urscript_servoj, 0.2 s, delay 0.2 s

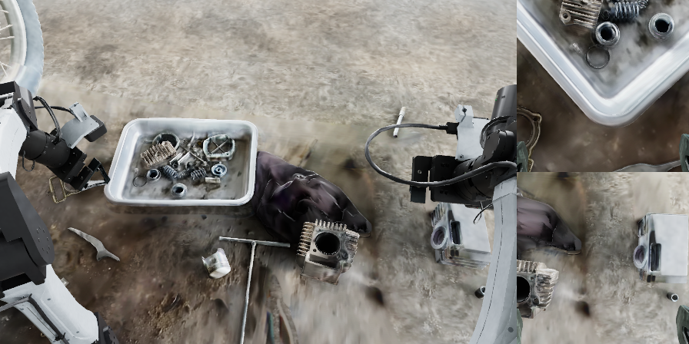R joints -13 78 98 -85 -6 -11, 272 -299 305, 44 0 -90, -1 -100 -1, 98. L joints 29 102 88 -65 23 60, 356 370 153, 33 -27 -90, -56 -83 4, 98. Camera -100 -39 830, 58 6 -81, 11 -99 0
servoj([-0.2338, 1.3549, 1.7093, -1.4792, -0.1053, -0.1953]) # right
rq_move(0) # right
servoj([0.4980, 1.7878, 1.5336, -1.1393, 0.4091, 1.0465]) # left
rq_move(0) # left

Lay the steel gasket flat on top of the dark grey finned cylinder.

servoj([0.5667, 2.1197, 1.8269, -1.2318, 0.5045, 1.4853]) # left
